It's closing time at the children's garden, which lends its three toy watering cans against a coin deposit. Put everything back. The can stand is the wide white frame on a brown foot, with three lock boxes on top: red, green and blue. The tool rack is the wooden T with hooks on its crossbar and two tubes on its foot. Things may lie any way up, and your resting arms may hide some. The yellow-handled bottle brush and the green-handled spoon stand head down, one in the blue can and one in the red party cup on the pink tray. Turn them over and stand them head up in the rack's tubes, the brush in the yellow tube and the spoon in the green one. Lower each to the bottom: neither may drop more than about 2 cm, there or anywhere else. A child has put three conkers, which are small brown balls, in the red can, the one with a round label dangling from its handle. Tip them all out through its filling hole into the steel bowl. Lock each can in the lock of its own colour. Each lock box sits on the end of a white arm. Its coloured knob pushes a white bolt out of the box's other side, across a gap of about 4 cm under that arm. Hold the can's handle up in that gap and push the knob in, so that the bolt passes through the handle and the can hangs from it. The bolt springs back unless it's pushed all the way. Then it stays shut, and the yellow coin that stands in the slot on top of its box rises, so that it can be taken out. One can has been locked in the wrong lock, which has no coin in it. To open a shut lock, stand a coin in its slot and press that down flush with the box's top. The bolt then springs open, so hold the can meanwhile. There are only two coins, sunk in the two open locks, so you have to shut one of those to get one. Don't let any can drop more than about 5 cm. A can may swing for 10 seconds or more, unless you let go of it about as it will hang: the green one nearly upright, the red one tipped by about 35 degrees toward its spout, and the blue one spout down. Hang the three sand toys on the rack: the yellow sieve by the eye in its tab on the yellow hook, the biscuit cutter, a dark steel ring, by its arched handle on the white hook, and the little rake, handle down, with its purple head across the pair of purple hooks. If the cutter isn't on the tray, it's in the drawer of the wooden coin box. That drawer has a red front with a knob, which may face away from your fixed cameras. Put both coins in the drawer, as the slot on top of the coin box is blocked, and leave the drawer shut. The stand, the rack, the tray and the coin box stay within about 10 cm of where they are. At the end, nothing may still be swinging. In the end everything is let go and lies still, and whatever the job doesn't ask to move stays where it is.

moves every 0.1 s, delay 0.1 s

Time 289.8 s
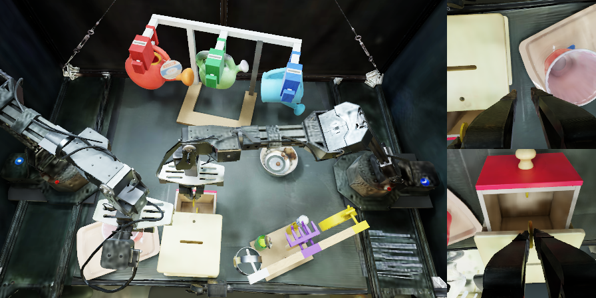C563 R485677303499598479600500494003 L459664281498598479400499505013

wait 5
R495509499
R491518497
R490525496
R491525495
R494524493
R498524492
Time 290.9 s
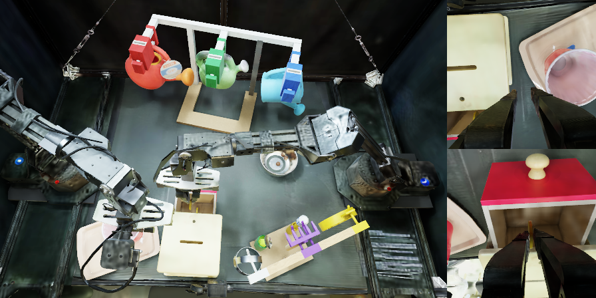C563 R482685303499598479600500493003 L459664281498598479400499505013

R501519493
R501516494
R501515495
R501513496
R502512495
